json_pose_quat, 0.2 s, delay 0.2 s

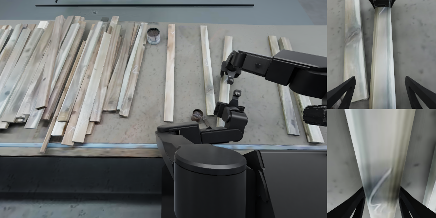R 582 -81 29, 11 -3 -99, 23 97 -1, 49. L 357 -27 67, 69 -13 -71, -21 -98 -3, 80. Camera -3 277 752, 45 1 -89, 1 -100 -1
{"right": {"position": [0.582, -0.081, 0.029], "rotation": [0.056, 0.113, 0.992, -0.010], "gripper": 0.049}, "left": {"position": [0.357, -0.027, 0.067], "rotation": [0.028, 0.918, -0.105, 0.381], "gripper": 0.080}}

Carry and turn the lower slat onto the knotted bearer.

{"right": {"position": [0.589, -0.092, 0.038], "rotation": [0.057, 0.121, 0.991, -0.007], "gripper": 0.006}, "left": {"position": [0.354, -0.032, 0.076], "rotation": [0.044, 0.915, -0.108, 0.387], "gripper": 0.081}}
